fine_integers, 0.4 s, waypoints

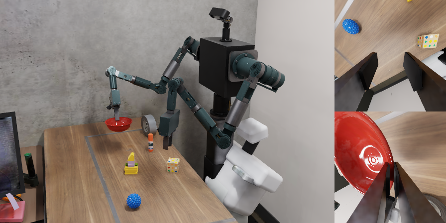R 569 -200 182, 3 43 -90, -8 -90 -43, 5. L 445 310 220, 10 2 -99, -62 -78 -8, 41. Camera 944 1675 914, -32 -88 -34, -94 34 0
56877,-20023,18203,-26908,1185,-133,451,44549,31030,22000,-29105,10299,-1393,4100

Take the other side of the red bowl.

59020,-13766,28147,-26080,-4327,656,0,46586,21477,26883,-24463,18056,-2721,4053
